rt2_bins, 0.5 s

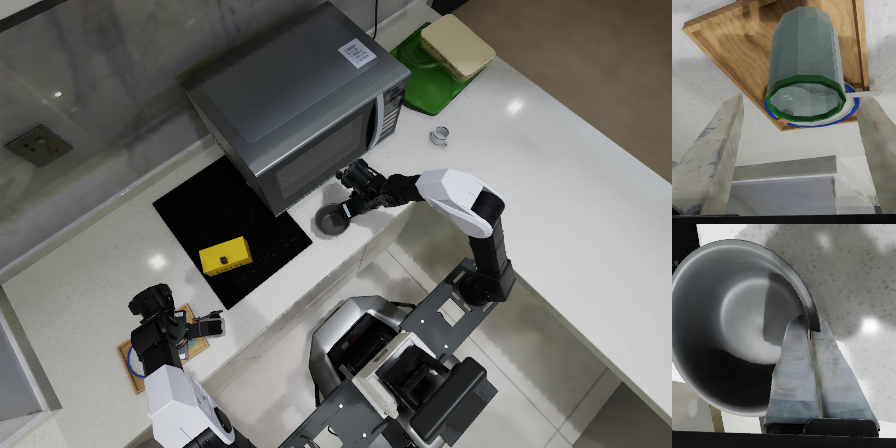R 415 -188 59, 39 28 -88, -12 -93 -35, 6. L 425 355 86, 17 29 -94, -87 49 -1, 68. Camera 164 69 926, 26 -23 -94, -66 -75 0

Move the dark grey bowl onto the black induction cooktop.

0 124 172 132 127 123 138 255 128 128 128 128 128 128 83
